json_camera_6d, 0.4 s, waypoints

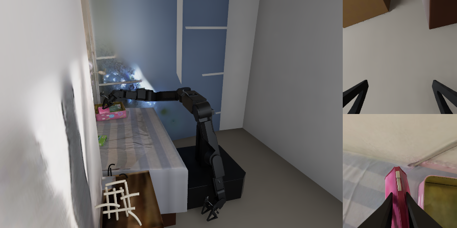R -601 -53 1901, -62 77 -13, -51 -26 82, 19. L 251 755 1591, -71 69 -16, -25 -4 97, 99. Base. Camera 796, 0 -93 -37
{"right": {"position": [-0.601, -0.053, 1.901], "rotation": [-0.602, -0.576, -0.554, -0.506, -0.262, 0.822], "gripper": 0.019}, "left": {"position": [0.251, 0.755, 1.591], "rotation": [-0.660, -0.725, -0.198, -0.251, -0.035, 0.967], "gripper": 0.099}, "base": [0.000, 0.000, 0.000]}

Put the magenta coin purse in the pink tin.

{"right": {"position": [-0.630, -0.076, 1.980], "rotation": [-0.655, -0.652, -0.382, -0.288, -0.252, 0.924], "gripper": 0.000}, "left": {"position": [0.251, 0.755, 1.591], "rotation": [-0.661, -0.724, -0.198, -0.252, -0.035, 0.967], "gripper": 0.099}, "base": [0.000, 0.000, 0.000]}
